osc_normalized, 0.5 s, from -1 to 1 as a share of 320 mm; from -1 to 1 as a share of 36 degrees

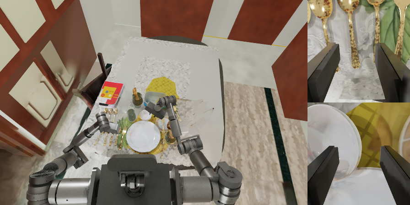R 591 -88 80, 23 18 -96, -46 -85 -27, 34. L 431 216 104, 9 -2 -100, -24 -97 0, 28. Camera -110 -49 1316, 55 -4 -83, -2 -100 3

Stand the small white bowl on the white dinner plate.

[0.027, 0.022, -0.144, 0.060, 0.130, 0.003, 0.14, 0.000, 0.000, 0.000, 0.000, 0.000, 0.000, 0.33]
